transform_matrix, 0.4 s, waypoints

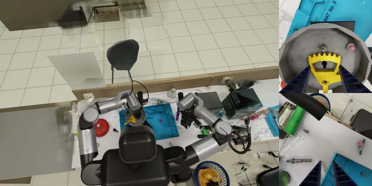R 250 -409 171, -37 -21 -91, -50 87 0, 24. L 377 -26 198, 4 -6 -100, -84 -54 0, 57. Camera -83 -35 1323, 50 -3 -86, -11 -99 -2
right matrix: -0.784 -0.501 -0.366 0.250 -0.455 0.865 -0.211 -0.409 0.423 0.002 -0.906 0.171; gripper: 0.024
left matrix: 0.535 -0.844 0.037 0.377 -0.842 -0.536 -0.062 -0.026 0.072 0.002 -0.997 0.198; gripper: 0.057

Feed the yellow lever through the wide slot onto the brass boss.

right matrix: -0.784 -0.502 -0.366 0.250 -0.455 0.865 -0.211 -0.409 0.423 0.002 -0.906 0.171; gripper: 0.025
left matrix: 0.542 -0.840 0.018 0.378 -0.840 -0.542 -0.024 -0.026 0.030 -0.002 -1.000 0.194; gripper: 0.016
